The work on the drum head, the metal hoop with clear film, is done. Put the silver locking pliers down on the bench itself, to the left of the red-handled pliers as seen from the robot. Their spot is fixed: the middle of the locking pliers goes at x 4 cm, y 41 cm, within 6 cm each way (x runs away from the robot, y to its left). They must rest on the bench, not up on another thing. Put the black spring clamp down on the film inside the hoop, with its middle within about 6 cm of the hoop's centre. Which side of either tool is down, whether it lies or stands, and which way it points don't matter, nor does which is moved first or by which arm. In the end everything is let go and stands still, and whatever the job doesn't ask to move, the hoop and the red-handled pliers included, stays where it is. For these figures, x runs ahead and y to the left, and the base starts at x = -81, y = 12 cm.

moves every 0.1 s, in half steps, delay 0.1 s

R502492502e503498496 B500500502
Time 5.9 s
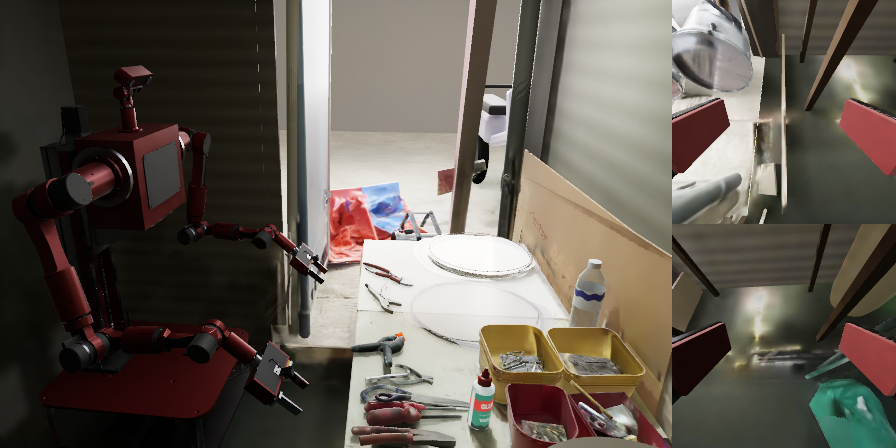C520 R477726530574567493487504401092e345690539 L487737736575566490488499401092e355693758 E500537

R506474511502494500500e510496487 L496504503
R509444519504486501500e520492471 L496504503
R510420529506482501500e530486456 L496502501
R503404540506476501500e535480445
R488396550503468504500e538474439
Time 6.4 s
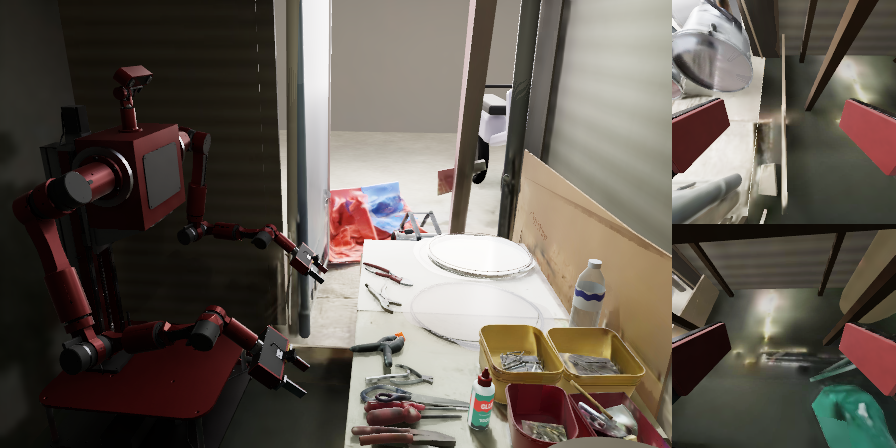C520 R479709536573567507501509400092e350687530 L487737736575566490488499401092e355693758 E500537

R469392556499462506500e540468432
R449398559497458508500e539464430
R432412553491456511500e535460431
R417426545487456512500e532458433
R408444534485458512500e524460438
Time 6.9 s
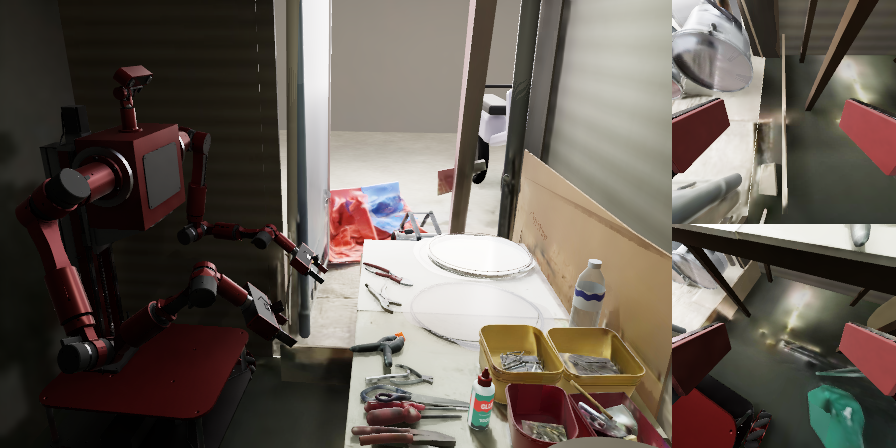C520 R463684552559575531540507409092e360678513 L487737736575566490488499401092e355693758 E500537

R408460520483464512500e519462447
R418472509483470512500e517466457
R436484502485476510500e512474470
R464494499491488505500e506486483
R488498500e501496496
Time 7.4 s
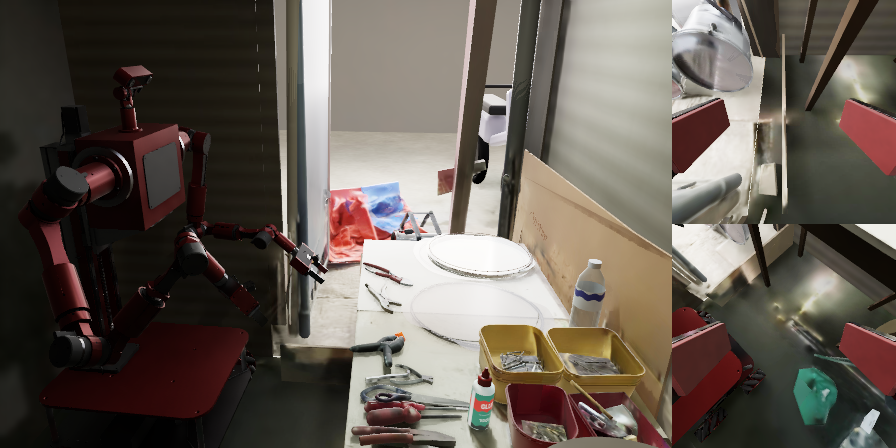C520 R444677555543584534562500421092e363670502 L487737736575566490488499401092e355693758 E500537

hold
hold
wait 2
L502500488498502502500e506500497
L508502451495506507500e524500483
L514502403492510513500e546500466
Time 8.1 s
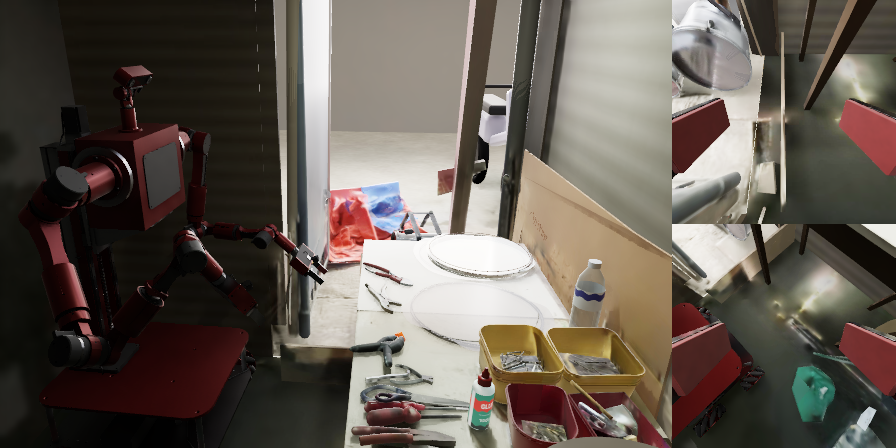C520 R444677555543584534562500421092e364670501 L488738732573568488487497401092e359693755 E500537

L513496355488518518500e568498451
L512480315487528522500e587490436
L503460286489536524500e601480422
L488436266493542523500e610468415
L470412262499550522500e617454408
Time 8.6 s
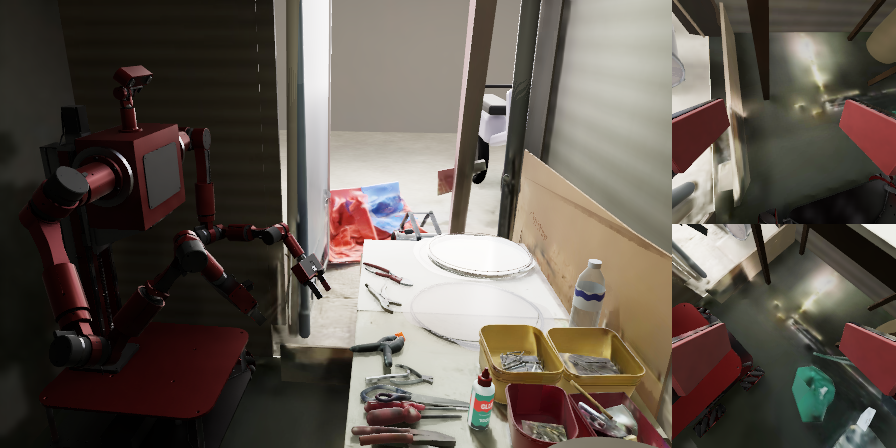C520 R444677555543584534562500421092e364670501 L487731681549579464462482409092e380688739 E500537

L449392275505558520500e619438404
L430378299510562515500e613424405
L418374333517564510500e603412406
L413378372525564505500e591404410
L413382406530560500500e578400417
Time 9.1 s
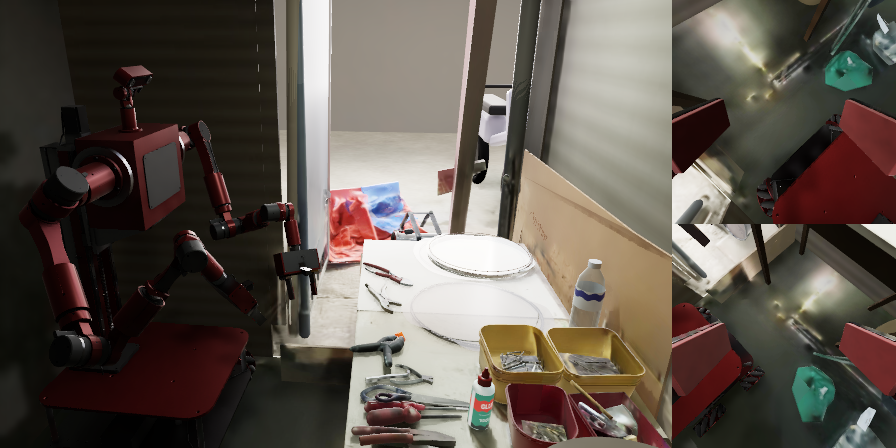C520 R444677555543584534562500421092e364670501 L467701631513590459420485442092e407669715 E500537

L422394441532552496500e561402428
L435410466530544494500e544412438
L450426484528536494500e532424450
L465446494522526495500e521444463
L484468498512514496500e512468480
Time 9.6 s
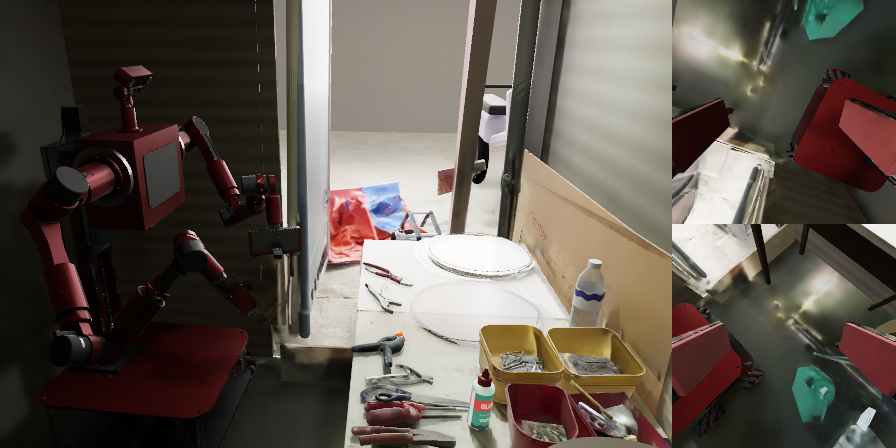C520 R444677555543584534562500421092e364670501 L450680622504598481403499475092e420649699 E500537

L494488499e503488494
hold
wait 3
B505499500
B510498501
B514498501
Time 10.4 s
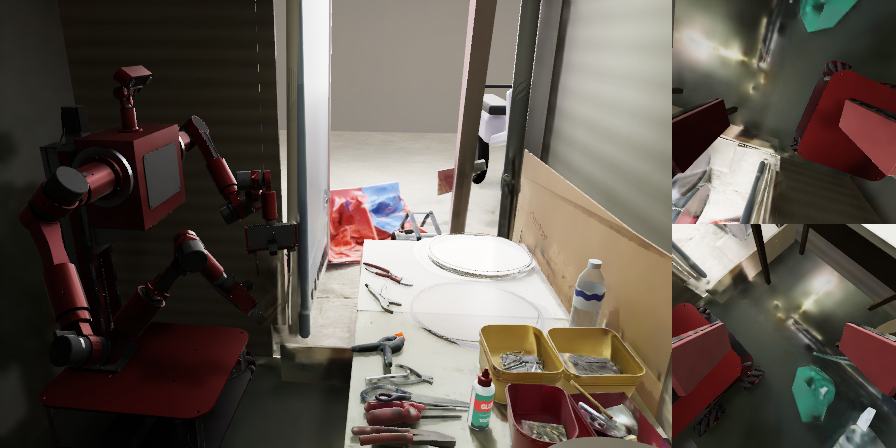C520 R444677555543584534562500421092e365670501 L449678622504598483403500477092e422646697 E500537

B518497501
B519497501
B519496501
B519496502
B519496502
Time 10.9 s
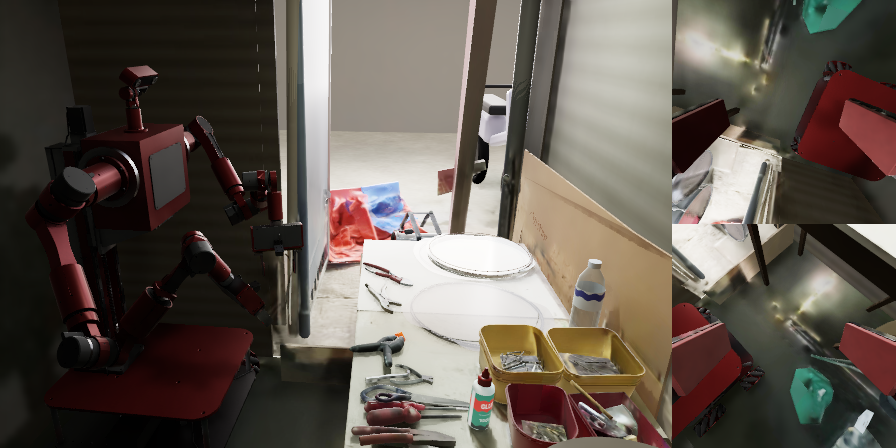C520 R450677553543584534562500422092e370670500 L455678620504598483403500477092e426646696 E500537

B519497502
B519497502
B519497502
B519496502
B519496502
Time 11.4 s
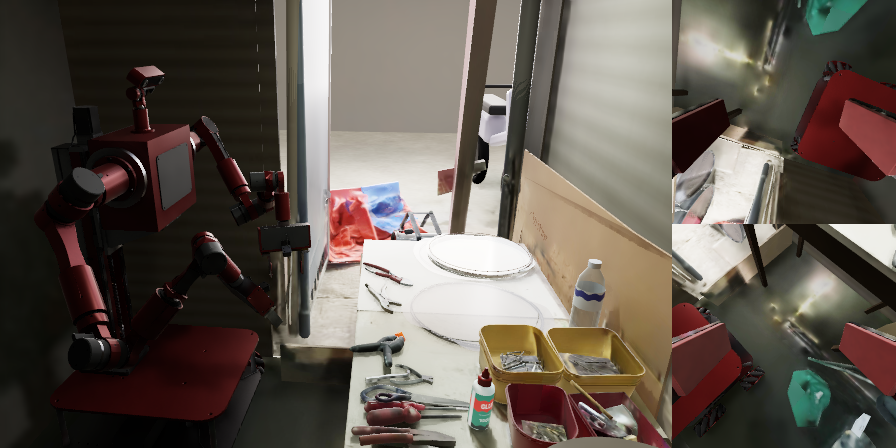C520 R456677552543584534562500422092e376670498 L461678619504598483403500477092e432646694 E500537

B519496502
B519496501
B519497502
B519497502
B519497502
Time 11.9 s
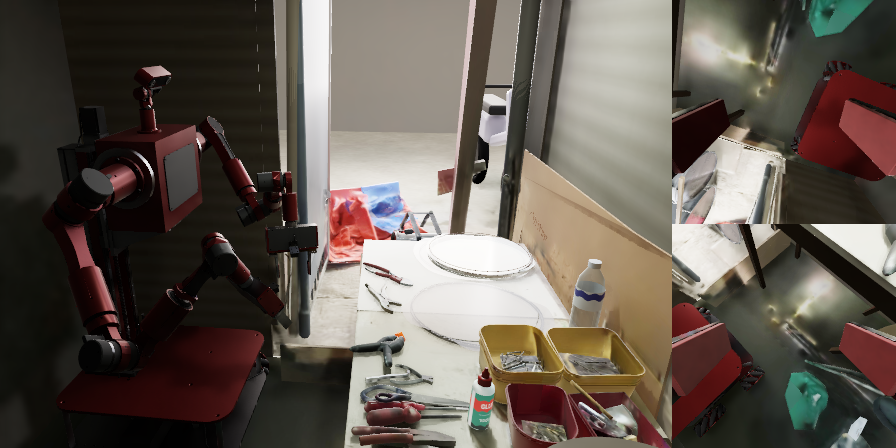C520 R462677551543584534563500422092e383670496 L467678618505598483403500476092e438646693 E500537

B519496502
B519496502
B519496502
B519496502
B519497502
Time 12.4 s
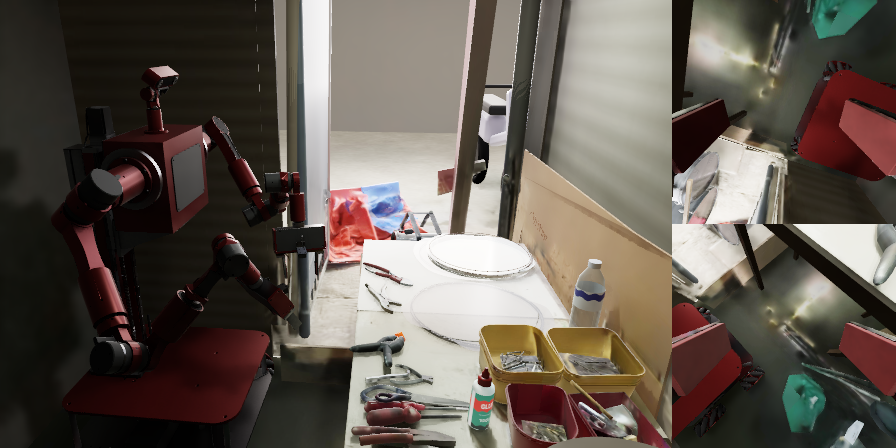C520 R468677550542584534563500422092e389670495 L473678617505598483403500476092e443646692 E500537

B519497501
B519497501
B519496502
B519496502
B519496502
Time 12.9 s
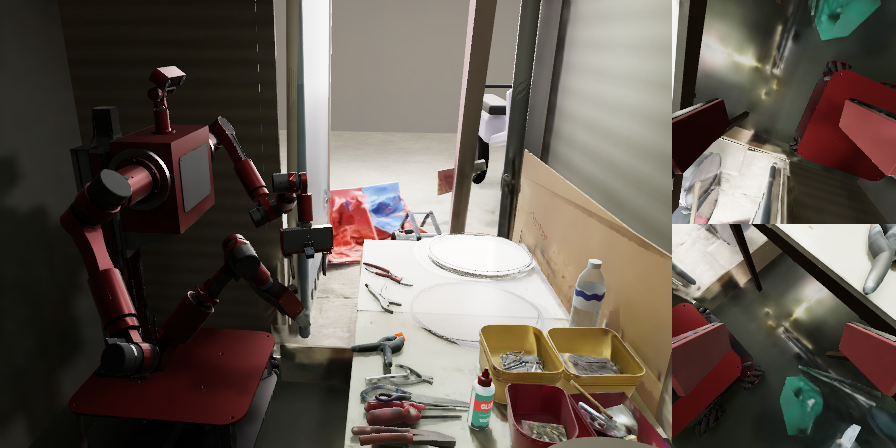C520 R474677548542584534563500422092e395670493 L479678616505598483403500475092e449646691 E500537

B519496502
B519497502
B520497502
B520497502
B520496502
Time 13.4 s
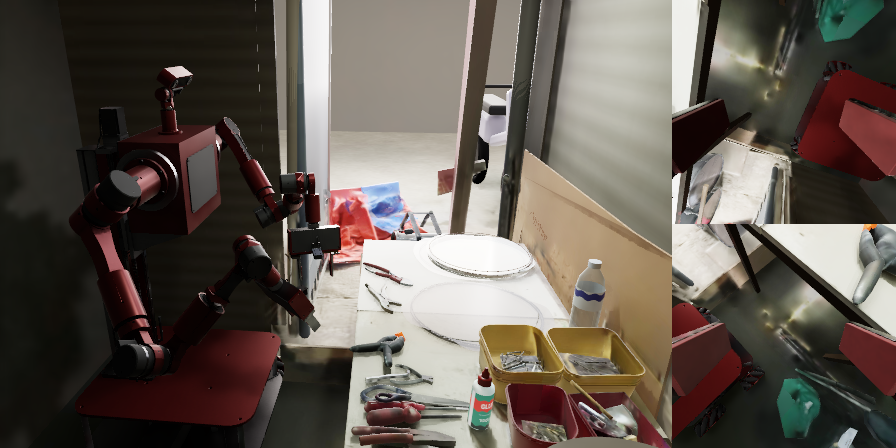C520 R481677547542584534563500423092e402670492 L485678614505598483403500475092e455646689 E500537

B519496502
B519496502
B519496502
B519497502
B519497501
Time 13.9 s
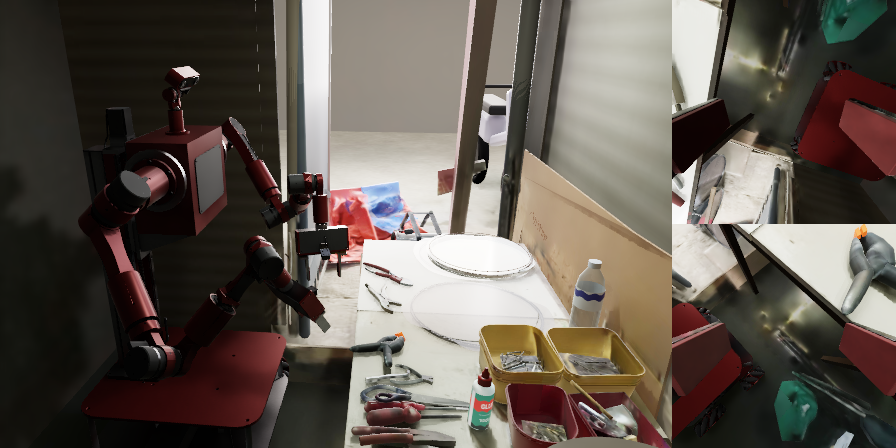C520 R487677546542584535564500423092e408670491 L491678613505598483403500475092e460646688 E500537

B519497501
B519496502
B519496502
B519496502
B519496502
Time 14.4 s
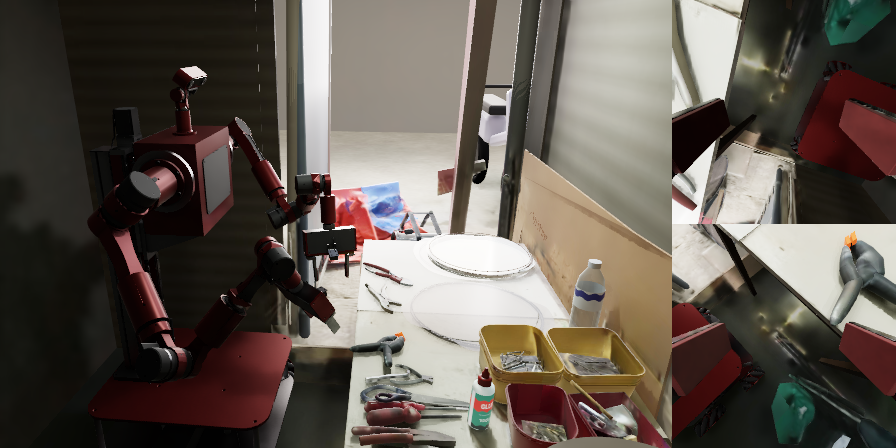C520 R493677545542584535564500423092e415670489 L497678612505598483403500474092e466646687 E500537

B519496502
B519497502
B519497502
B519497502
B519496502
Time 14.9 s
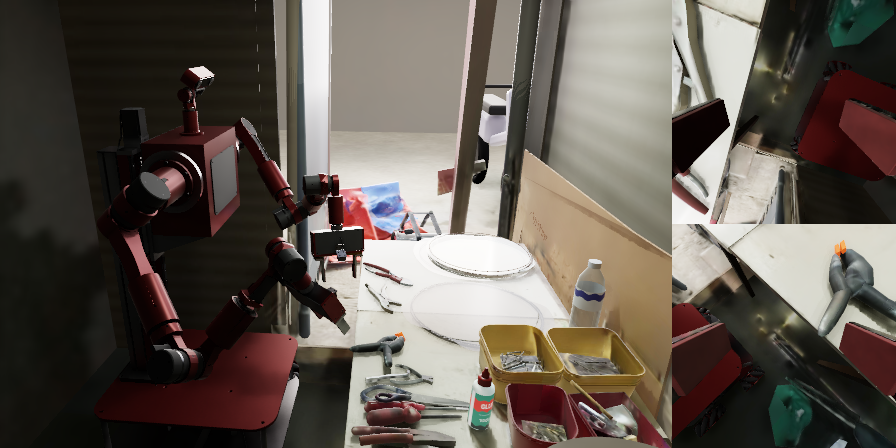C520 R499677544542584535564500423092e421670488 L503678611505598483403500474092e472646686 E500537

B519496502
B519496501
B519496502
B519497502
B519497502
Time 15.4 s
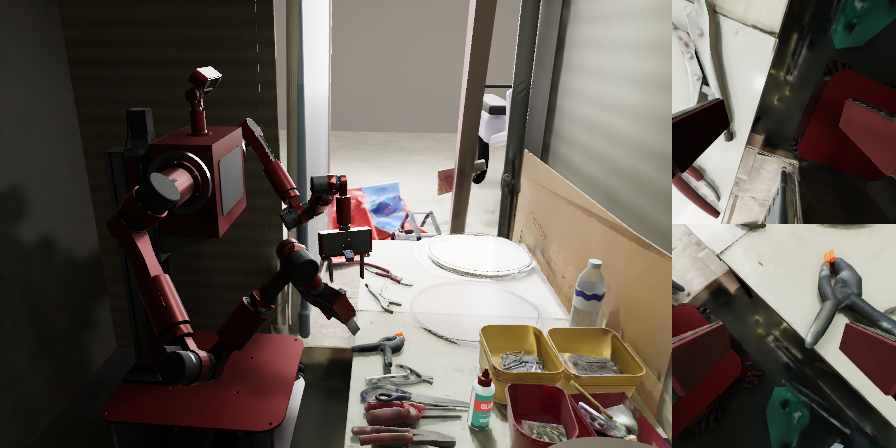C520 R505677543542584535565500424092e428670486 L508678610505598483404500474092e478646684 E500537

B519497502
B519496502
B519496502
B519496502
B519496501
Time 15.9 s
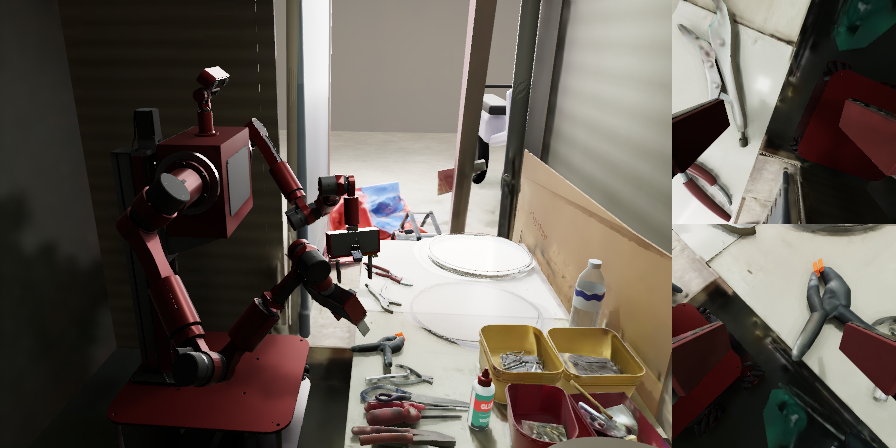C520 R512677542542584535565500424092e434670485 L514678609505598483404500473092e483646683 E500537

B519496501
B519496502
B519497502
B519497502
B519497502
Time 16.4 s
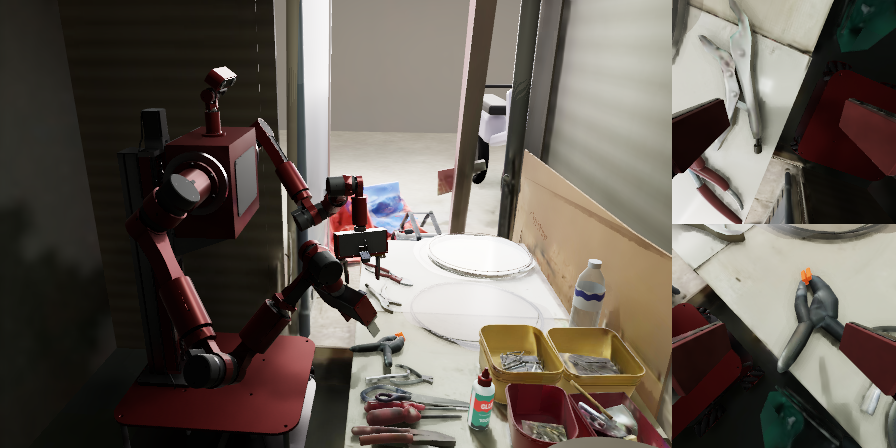C520 R518677541541584535565500424092e440670484 L520678608505598483404500473092e489646682 E500537

B519496502
B519496502
B519496502
B519496502
B519497502
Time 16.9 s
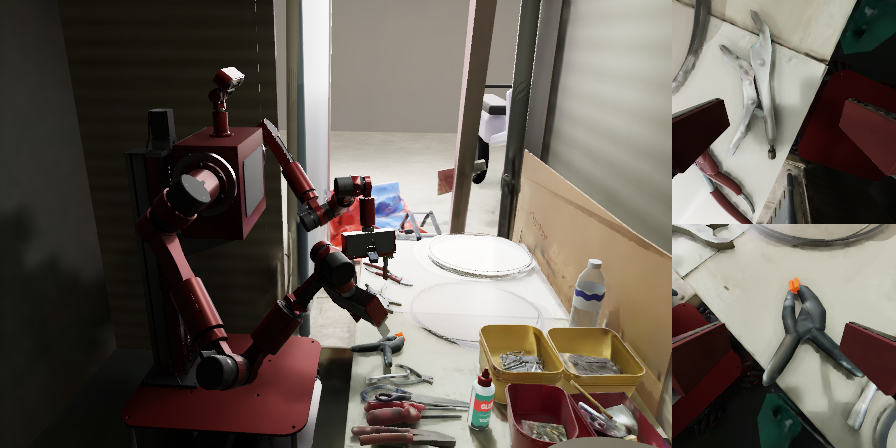C520 R524677540541584536565500424092e447670482 L526678607505598483404500473092e495646681 E500537

B519497501
B519497501
B519496502
B514497502
B509498501
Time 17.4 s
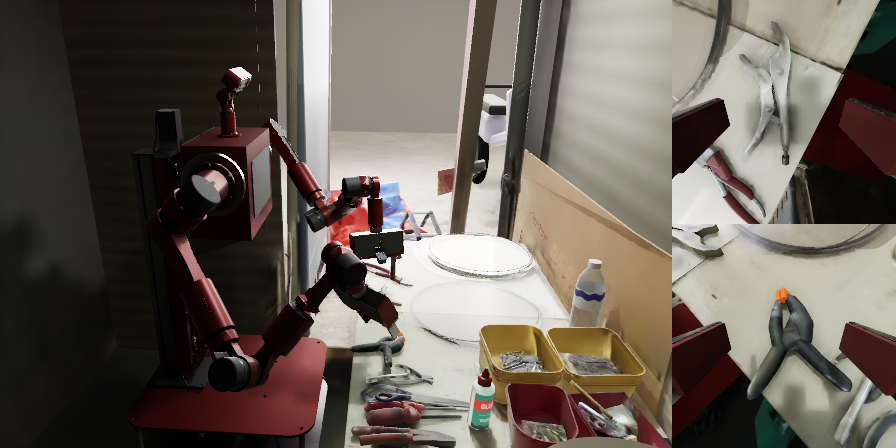C520 R530677539541584536566500425092e452670481 L532678606505598483404500472092e500646680 E500537

B505498501
hold
hold
hold
hold
R502504502 L502506500500500500474
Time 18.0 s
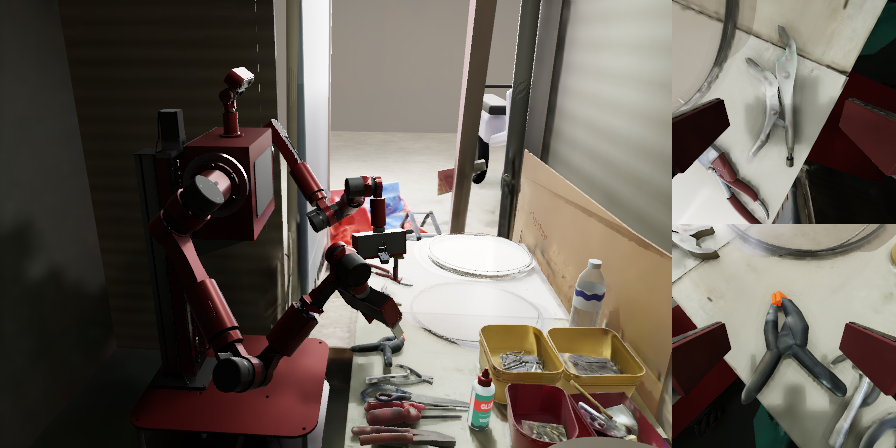C520 R531677538541584536566500425092e454670481 L533678606505598483404500472092e501646680 E500537

R502510502 L504512500500500500474
R502512500500498500500 L504512500500500498494
R502510500 L502510500
R502508500 L502510500e483512491
R500508502 L502510500e481512487
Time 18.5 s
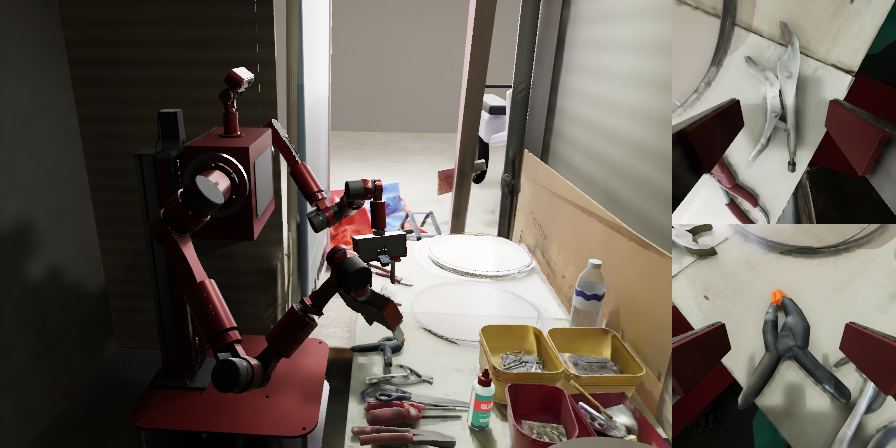C520 R532679539541584536566500425092e453670481 L534681606506598483404502473067e500647680 E500537

R500506502 L500508500
R502506500 L502508500
R502506500 L502508500
R500506500 L502506500
R500504500500498500500 L502506500
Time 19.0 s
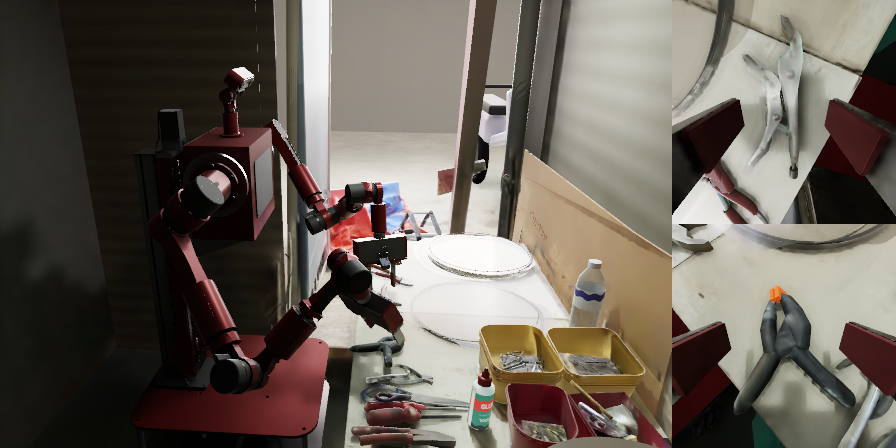C520 R532681539541584536566500425092e452671481 L534683606506598483404501473067e498649679 E500537

R500504500 L502506500e487508491
R502504500 L500504500e485508489
R502504500 L498504498
R500504500 L502506500
R500504500 L502506500
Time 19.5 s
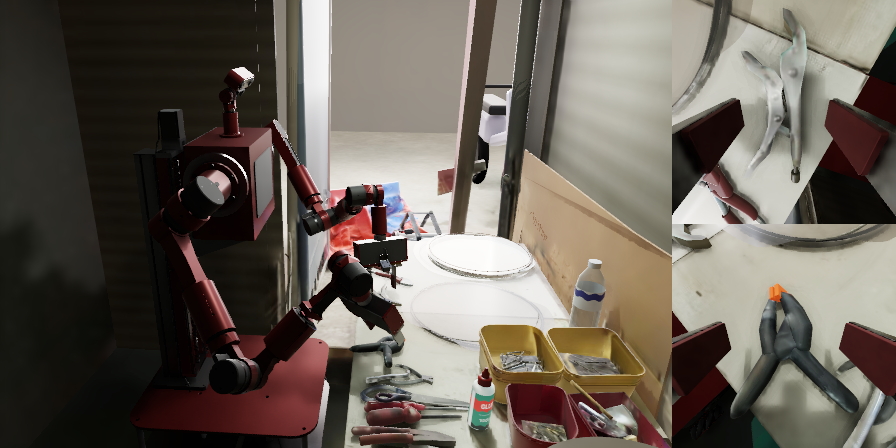C520 R532682539541584536567500426092e451671481 L535685606506598483404501472067e497650678 E500537

R500504502 L502506500
R500504502 L502506500
R502506500 L500506500
R502504500 Le489506493
Le491504493
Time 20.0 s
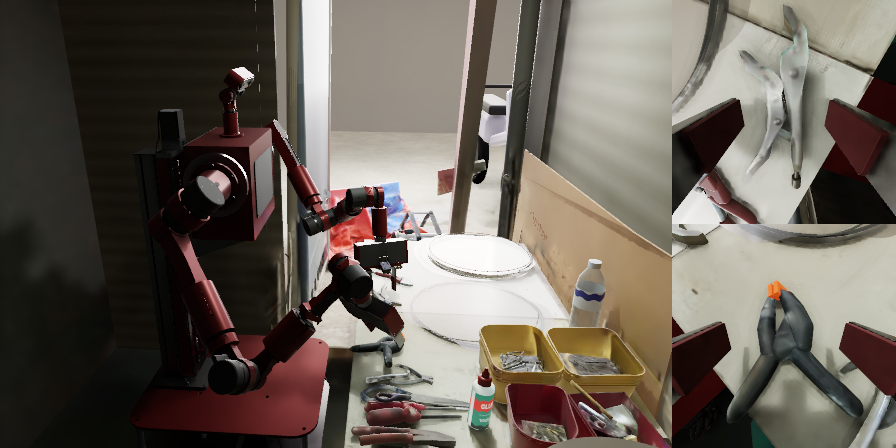C520 R532683539541584536567500426092e451672481 L535686606506598483404502472067e496651678 E500537

hold
hold
hold
R500512500 L500510500
R500524500 L500520500
R500528500 L500522498
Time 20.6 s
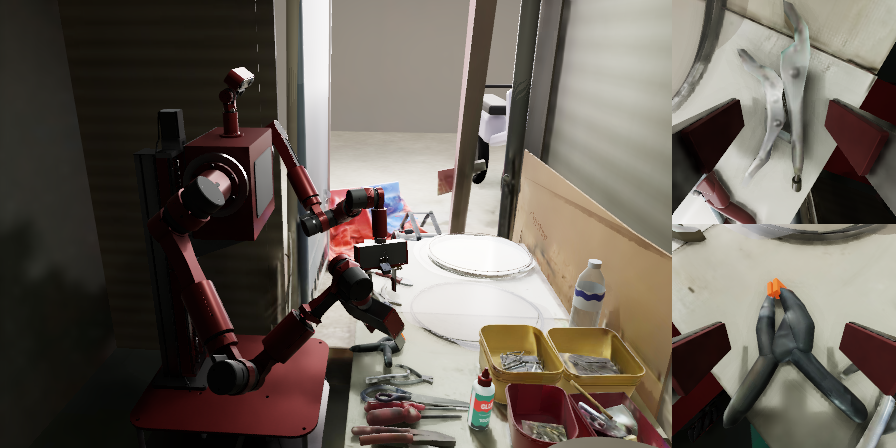C520 R533686539541584536567500426092e449672481 L535688606506598483404501472067e495652678 E500537

R500528500 L500522500
R498522500 L500518500
R500514500 L500514500
R500512500 L500512500
R500508500500500500460 L500508500500500500460e489506493
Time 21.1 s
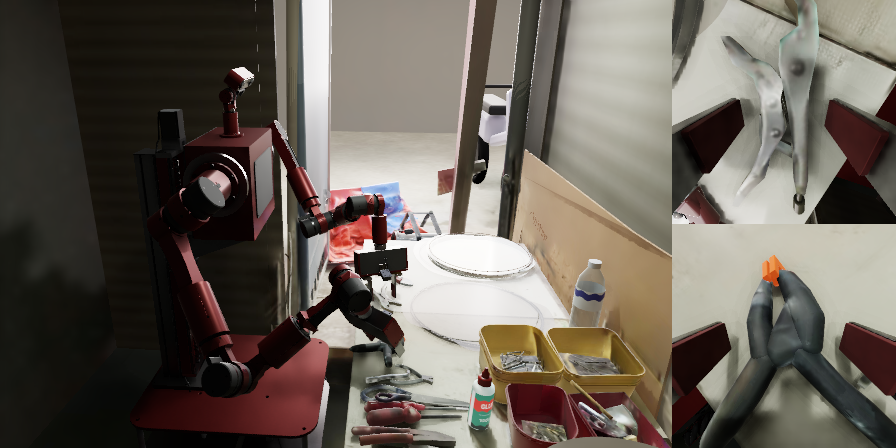C520 R533691539541584536567500426092e446674482 L535693605506598483404501472067e494654679 E500537

R500502500500500500460 L500502500500500500460e489504493
R500500500500500500460 L498500498500500500460
R500500500500500500460 L500500500500500500461
R500500500500500500460 L500498500500500500461
R500500500500500500460 L500500500500500500461
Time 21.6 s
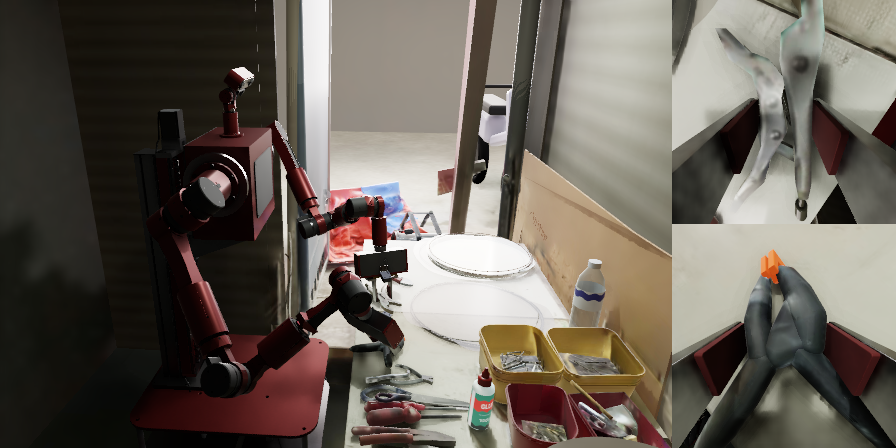C520 R533692539541584536567500426061e446674482 L535693606506598483404501472039e493654678 E500537

R500490500 L500490500
R500480500 L500478500
R500474498 L500476500
R500472500 L500472498
R500472500 L500472498
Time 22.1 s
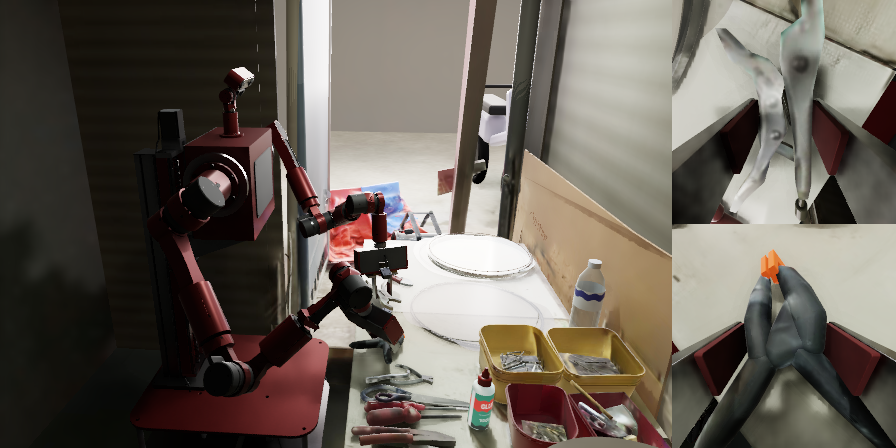C520 R532688539540584536567500426061e448673482 L535689606506599484404501472039e494653677 E500537

R500472500 L500472500
R502472500 L500470500
R502470500 L500470500
R500470500 L500472500
R500472500 L500472498
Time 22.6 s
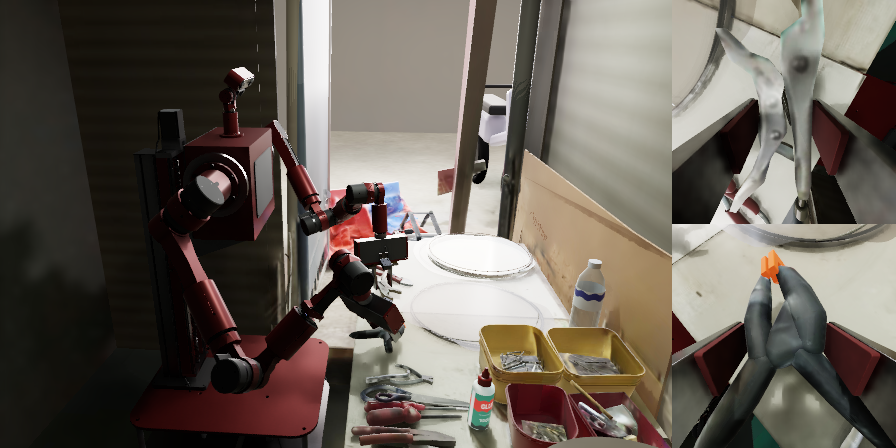C520 R532680539540584536567500426061e453671481 L535682606506598484404501472039e495649675 E500537

R500482500 L500480498
R500494500 L500492500
hold
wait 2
L505502512500498502490e501504508
L518508547498494504490e504520528
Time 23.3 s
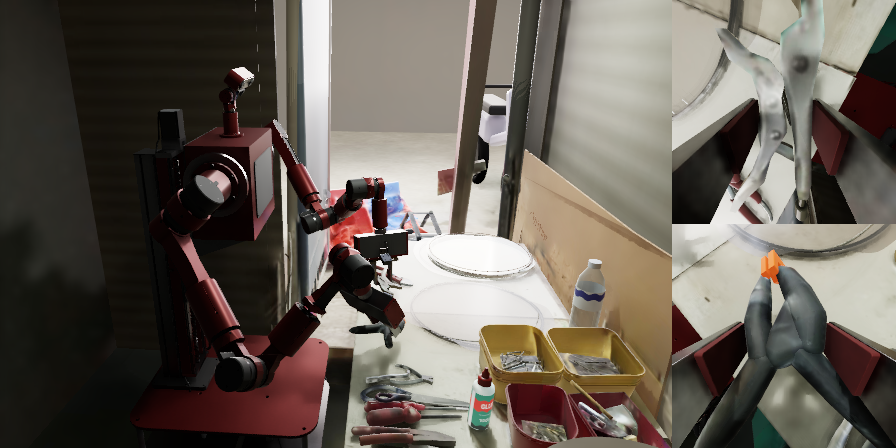C520 R532678539540584536567500426061e455670481 L535679606505598483404501472039e496650678 E500537

L533516594496490506490e508538556
L545522639499484508490e508550582
L548522677498478506490e506556600
L544518703498476504490e501558614
L533514720500476502490e495554619
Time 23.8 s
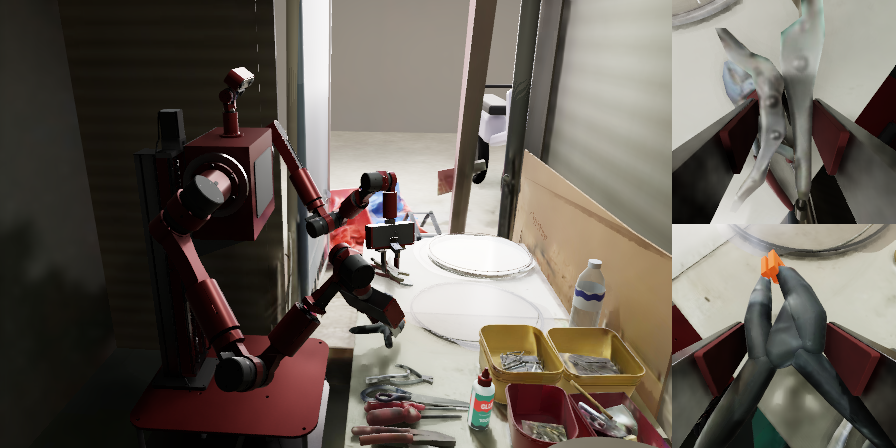C520 R532678539540584536567500426061e455670481 L546683646503598481410494457039e497660697 E500537

L519504721502474498490e489546619
L506496708504476496490e485536612
L496492679506480494490e483526596
L490490635506484494490e486518573
L492494581504492496490e491510543
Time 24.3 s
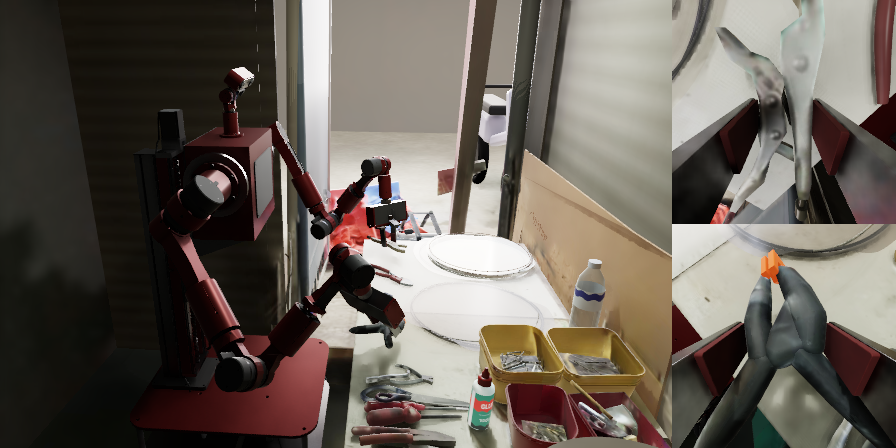C520 R532678539540584536567500426061e455670481 L547682697510598486420500439039e494670722 E500537

L496498530e495502516
L498500504
hold
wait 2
R512498501502502500490e506500506
R545492507506510498490e522502522
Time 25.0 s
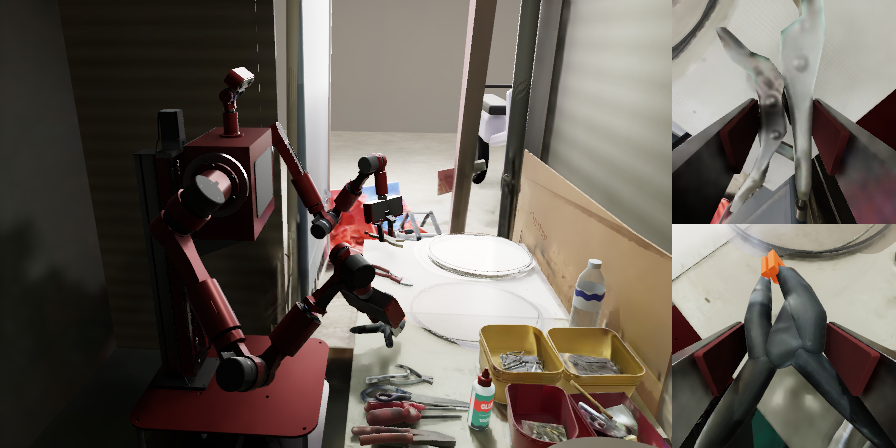C520 R533678540540584537567500426061e458670484 L547682701511598486421500438039e493671727 E500537

R583486514510518495490e541502545
R614482521512524495490e559500566
R635482530514530497490e573494585
R644486543514532499490e580488600
R643494557512530501490e581480614
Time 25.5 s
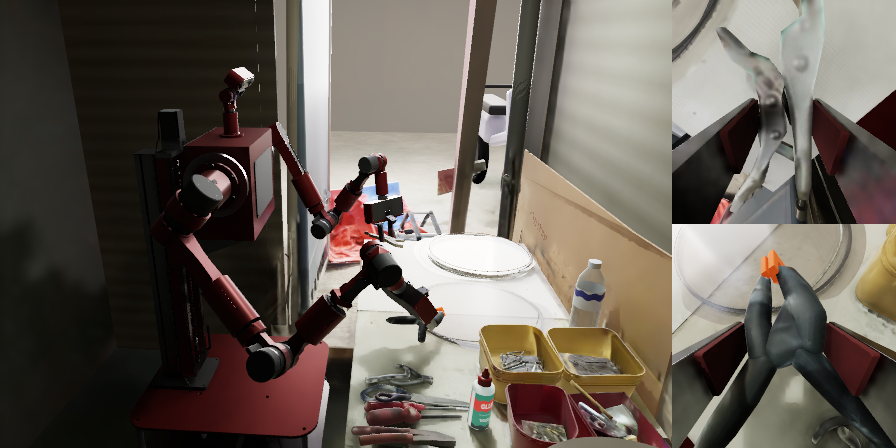C520 R565674545552579534546507411061e471668502 L547682701511598486421500439039e493671727 E500537

R636498572508526501490e580468622
R621504587502522504490e574458627
R598508603496518506490e564450629
R577512608492512507490e552446624
R557510612490506505490e539446615
